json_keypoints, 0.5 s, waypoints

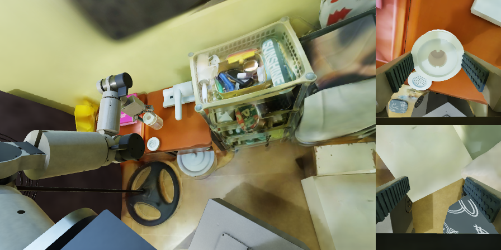R 363 -449 -188, 22 -3 -98, -1 -100 3, 76. L 497 641 -104, 0 0 -100, 75 -66 1, 62. Base. Head 34 74. Camera 375 30 636, 18 45 -87, 42 -84 -35
{"right": {"points": [336.7, -444.5, -71.0, 363.7, -400.7, -189.5, 362.4, -496.3, -186.5]}, "left": {"points": [496.3, 641.3, 16.3, 527.5, 613.7, -103.4, 466.2, 668.2, -103.9]}, "base": [0.0, 0.0, 0.000], "head": [0.596, 1.287]}

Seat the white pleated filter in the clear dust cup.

{"right": {"points": [336.6, -444.5, -71.0, 363.6, -400.8, -189.5, 362.3, -496.3, -186.5]}, "left": {"points": [496.4, 641.5, 6.0, 532.3, 609.9, -114.0, 460.8, 673.4, -114.0]}}
